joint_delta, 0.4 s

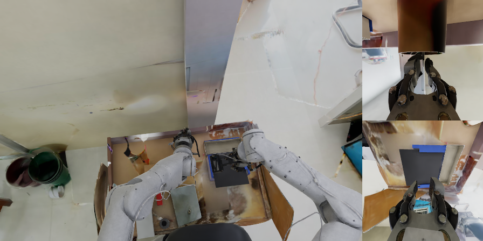R joints -3 -40 -2 -93 -20 -48 67, 424 -210 168, -1 17 -99, 100 7 0, 30. L joints 1 -103 55 -50 111 -30 -19, 605 -23 90, 78 -11 -62, 14 99 0, 7. Camera 185 26 1280, 38 -3 -93, -8 -100 0

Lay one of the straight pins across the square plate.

R500501500500500501500501 L502511476489525487495509
